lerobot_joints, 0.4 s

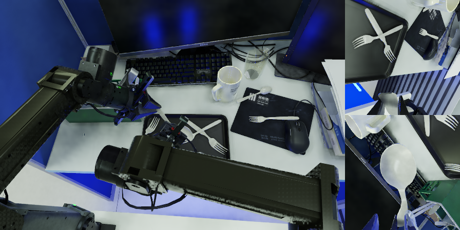R joints 78 119 116 -81 56 -155, 231 67 233, 80 -12 -59, -42 59 -69, 23. L joints -16 82 75 -53 35 -49, 302 114 218, 19 -67 -71, 34 -64 69, 13. Camera -2 3 723, 49 11 -87, 7 -99 -9
{"right_j1.pos": 78.1, "right_j2.pos": 118.7, "right_j3.pos": 115.9, "right_j4.pos": -81.2, "right_j5.pos": 56.3, "right_j6.pos": -155.0, "right_grip.pos": 26, "left_j1.pos": -15.5, "left_j2.pos": 81.9, "left_j3.pos": 75.1, "left_j4.pos": -53.3, "left_j5.pos": 35.4, "left_j6.pos": -49.2, "left_grip.pos": 15}

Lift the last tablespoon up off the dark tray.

{"right_j1.pos": 69.9, "right_j2.pos": 113.3, "right_j3.pos": 109.3, "right_j4.pos": -77.5, "right_j5.pos": 47.2, "right_j6.pos": -147.5, "right_grip.pos": 26, "left_j1.pos": -8.1, "left_j2.pos": 74.0, "left_j3.pos": 71.0, "left_j4.pos": -52.7, "left_j5.pos": 26.6, "left_j6.pos": -33.7, "left_grip.pos": 7}
